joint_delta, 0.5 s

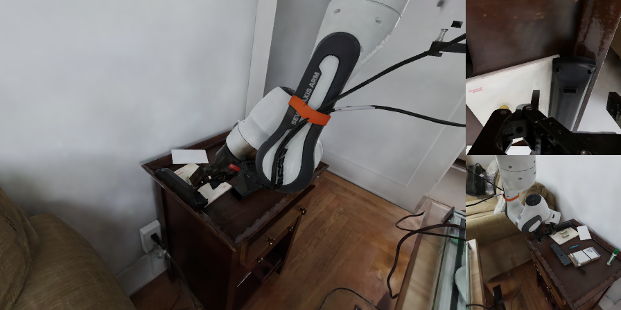R joints -11 45 20 -132 -11 204 14, 585 160 320, 46 30 -84, -1 94 34, 74. Camera 217 459 732, 57 -63 -53, -71 -70 8

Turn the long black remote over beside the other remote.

R534576480574505508497500
